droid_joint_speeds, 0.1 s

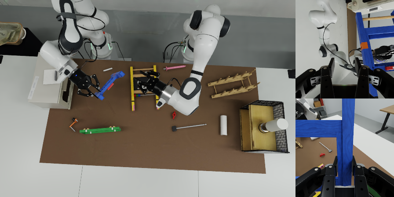R joints 29 -21 -24 -123 55 138 -75, 582 -230 449, 52 72 -45, 80 -60 -5, 29. L joints -9 18 -10 -83 -78 73 -73, 473 -22 461, -55 -82 -12, 83 -56 4, 46. Camera 875 42 1449, -27 -1 -96, -4 100 0

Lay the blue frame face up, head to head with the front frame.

[0.38, -0.37, -0.07, -0.43, 0.97, 0.49, -1.04, 1.00, -0.01, 0.00, 0.01, 0.01, 0.00, 0.00, 0.00, 0.48]
